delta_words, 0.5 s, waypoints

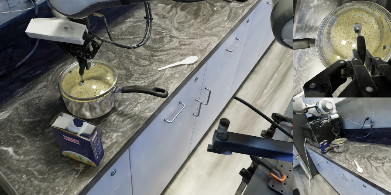R -168 539 605, 7 100 -2, -96 7 28, 14. Camera 699, 0 75 67, 100 0 0

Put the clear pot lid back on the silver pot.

R left 5 down 12 tipaway 1 tipleft 1 close 14
